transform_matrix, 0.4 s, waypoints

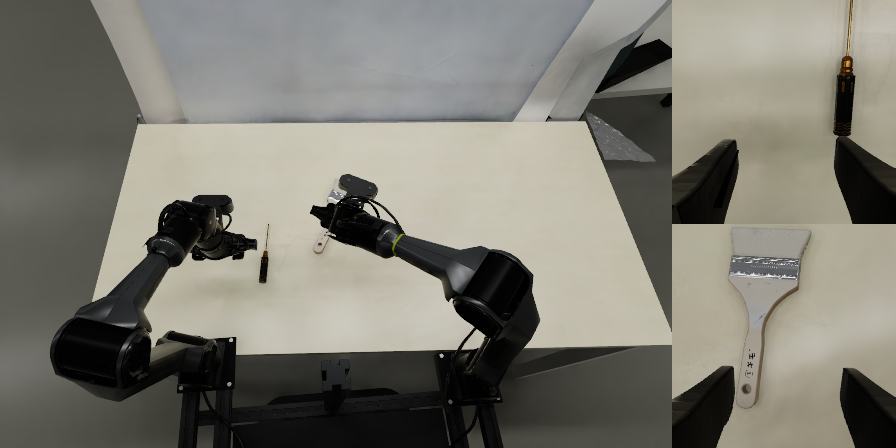R 299 -14 156, 48 -3 -88, -30 -94 -13, 61. L 219 258 133, 16 0 -99, 6 -100 1, 58. Camera -119 13 953, 46 0 -89, 4 -100 2
right matrix: 0.823 -0.302 0.482 0.299 -0.327 -0.944 -0.033 -0.014 0.465 -0.130 -0.876 0.156; gripper: 0.061
left matrix: 0.985 0.064 0.160 0.219 0.065 -0.998 0.000 0.258 0.160 0.011 -0.987 0.133; gripper: 0.058

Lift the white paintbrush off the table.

right matrix: 0.778 -0.369 0.508 0.287 -0.368 -0.924 -0.106 0.027 0.508 -0.104 -0.855 0.130; gripper: 0.060
left matrix: 0.998 0.054 0.011 0.224 0.054 -0.999 -0.002 0.240 0.011 0.003 -1.000 0.120; gripper: 0.050
